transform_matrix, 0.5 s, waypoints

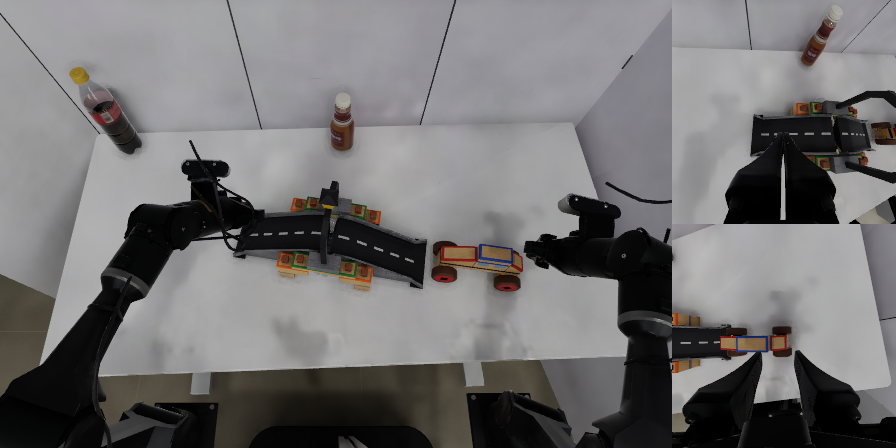R 261 -361 166, 40 7 -91, -19 -97 -16, 41. L 361 174 174, 53 -30 -79, -20 -95 23, 0. Camera 2 13 852, 43 -1 -90, -2 -100 0
right matrix: 0.898 -0.186 0.398 0.261 -0.234 -0.969 0.074 -0.361 0.372 -0.159 -0.914 0.166; gripper: 0.041
left matrix: 0.825 -0.200 0.529 0.361 -0.038 -0.953 -0.302 0.174 0.564 0.229 -0.793 0.174; gripper: 0.000

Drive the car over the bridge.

right matrix: 0.906 -0.121 0.405 0.265 -0.259 -0.916 0.306 -0.391 0.334 -0.383 -0.861 0.121; gripper: 0.000
left matrix: 0.863 -0.248 0.441 0.360 -0.080 -0.928 -0.365 0.116 0.499 0.280 -0.820 0.144
